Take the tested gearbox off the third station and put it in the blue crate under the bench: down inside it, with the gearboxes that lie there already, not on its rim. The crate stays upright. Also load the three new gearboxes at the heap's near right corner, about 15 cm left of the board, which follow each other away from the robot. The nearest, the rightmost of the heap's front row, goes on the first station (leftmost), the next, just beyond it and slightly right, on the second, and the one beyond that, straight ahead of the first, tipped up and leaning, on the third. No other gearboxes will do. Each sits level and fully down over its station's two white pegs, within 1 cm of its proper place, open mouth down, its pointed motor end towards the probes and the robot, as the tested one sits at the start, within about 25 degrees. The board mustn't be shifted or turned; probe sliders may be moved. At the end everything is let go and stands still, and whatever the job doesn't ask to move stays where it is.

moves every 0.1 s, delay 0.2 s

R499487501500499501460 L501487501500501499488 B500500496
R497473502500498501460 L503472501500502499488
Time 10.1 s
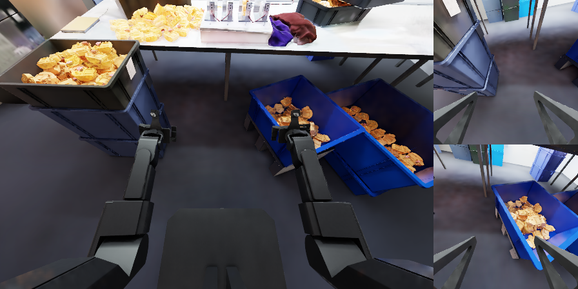C559 R577626351513552585598482496099e580604233 L433628351488553584599516504099e430604233

R498445506503497502474 L504443506503504498494
R499426508504496503495 L502424509505505498500
R502412512507496502500 L497411512508504499500
R501411512508496502500 L499412511507504498500
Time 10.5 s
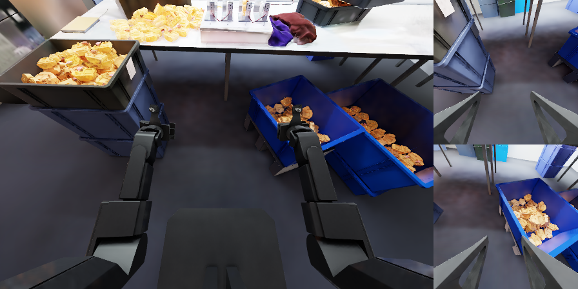C559 R574618350507557582599487501057e581603235 L436619350494558581599512499086e429604235

R499417509506496502500 L501417508506504498500
R499420508505495502500 L501417508506504498500
R499418508505495502500 L500418507505504498500
R501419507505497502500 L500418507506504499500
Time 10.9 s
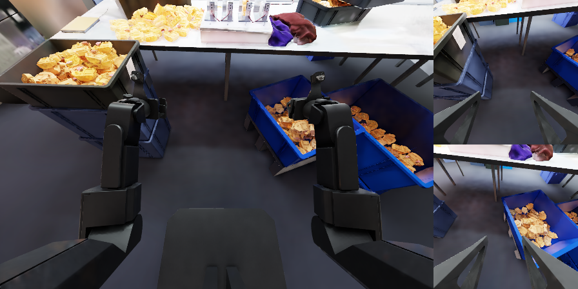C559 R572589353498555583599492508059e586600245 L438590353503556583600507493086e425600245

R499419507506496502500 L500419506506504499500
R498421506505496503500 L501421505505505498500
R500422505504497503500 L500421505505504498500e477463547
R499422505505496503500e534452544 L499421505505503498500e466452544
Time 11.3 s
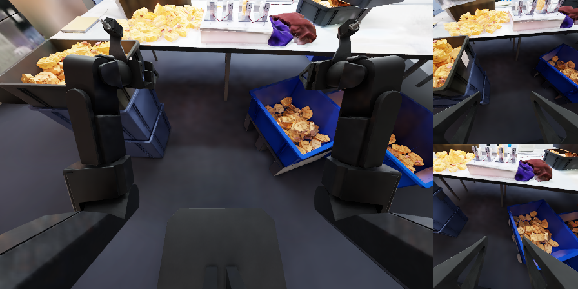C559 R570561356489554583599496516059e590592262 L440561356512554583599502485086e420592262

R500437504505497502500e548448528 L501438503504504501500
R503456501502498495500 L503455502503503502500
R497479500 L503481500e474473507
R493494501e507490504 L500495499500500503500e485487500
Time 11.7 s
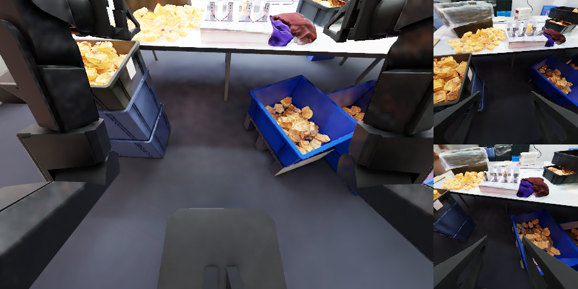C559 R571534358483549585598501519059e601576277 L439534358519549585598497480086e410577277

R496500500e504496500 L502500499
L504500499
L503499498
L503499498
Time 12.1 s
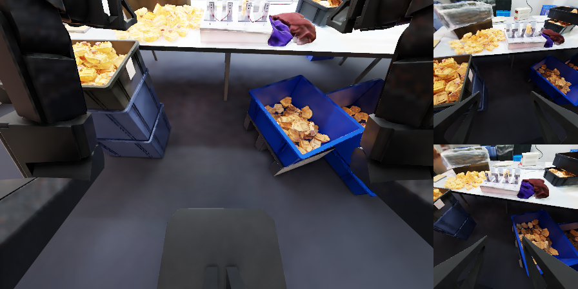C559 R569531358482550585598500521059e605571279 L439531358518550585598498480086e405571278

L502498499
hold
hold
hold
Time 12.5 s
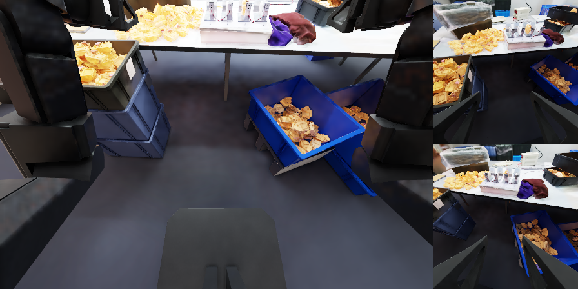C559 R570531358482550585598500521059e605571279 L440531358518550585598499480086e405571278

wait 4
B505500500
B510500500
B515501499
B519501499
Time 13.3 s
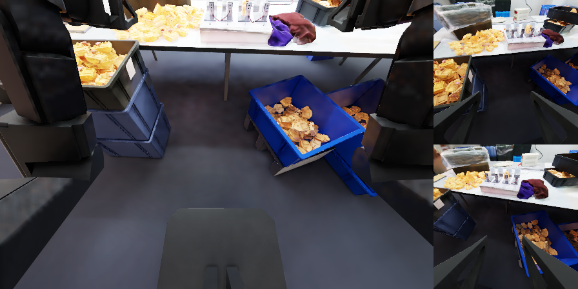C559 R569531358482550585598499521059e605571279 L440531358518550585598499480086e405571279

B520501499
B520501500
B520502500
B520502499
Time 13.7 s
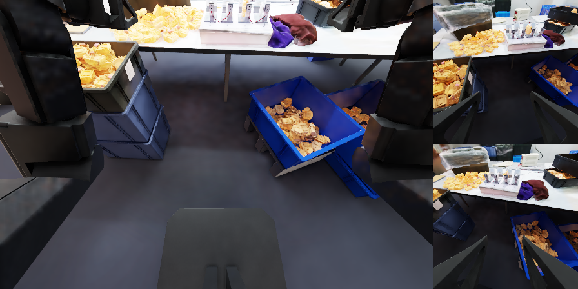C559 R574533357483550585598499520059e609573278 L444533358519550585598499479086e409573279

B520502499
B520502499
B520502499
B520503499
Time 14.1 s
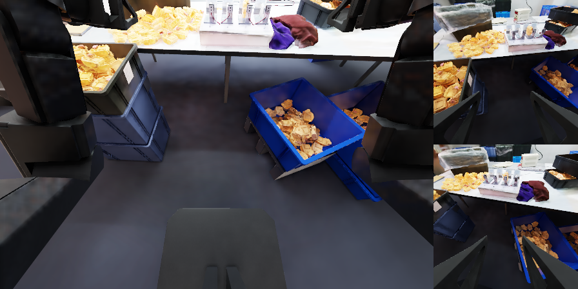C559 R573531356483550585598499520059e609571277 L443531357519550585598499479086e408571278

B520503499
B520503499
B520503499
B520502499
